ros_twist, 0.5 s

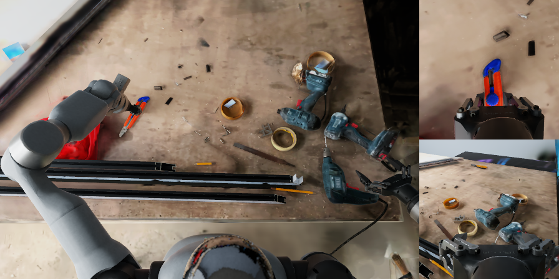R 303 -472 267, 77 30 -56, 36 -93 0, 102. L 619 288 16, 26 -16 -95, -50 -86 1, 36. Camera 54 29 1257, 33 -2 -94, -4 -100 1

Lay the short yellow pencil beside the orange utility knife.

right_twist: {linear: {x: 0.000, y: 0.000, z: 0.000}, angular: {x: 0.00, y: 0.00, z: 0.00}}
right_gripper: {position: 0.102}
left_twist: {linear: {x: 0.002, y: -0.002, z: 0.039}, angular: {x: 0.00, y: 0.00, z: 0.00}}
left_gripper: {position: 0.051}
